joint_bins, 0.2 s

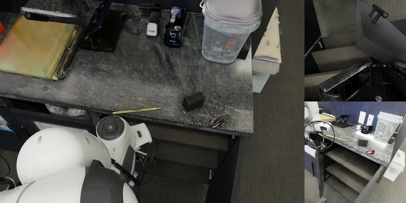R joints 34 41 -14 -122 17 173 15, 564 172 204, 17 -3 -99, 14 99 0, 0. Camera 228 6 1110, 54 14 -83, 24 -97 0

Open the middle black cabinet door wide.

138 126 128 122 127 132 131 0
